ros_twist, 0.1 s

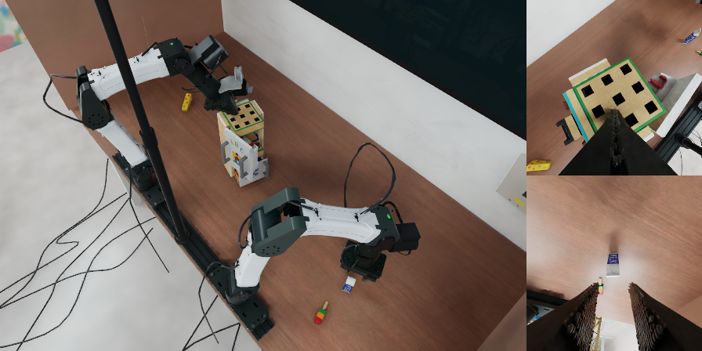R 264 -431 113, -6 -2 -100, 40 -91 0, 40. L 294 116 286, 41 -40 -82, -70 -71 0, 0. Camera -168 -549 1070, 38 44 -81, 76 -65 0

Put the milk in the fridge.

right_twist: {linear: {x: 0.007, y: -0.009, z: 0.008}, angular: {x: 0.00, y: -0.02, z: -0.09}}
right_gripper: {position: 0.041}
left_twist: {linear: {x: 0.000, y: 0.000, z: 0.000}, angular: {x: -0.02, y: 0.02, z: 0.00}}
left_gripper: {position: 0.000}
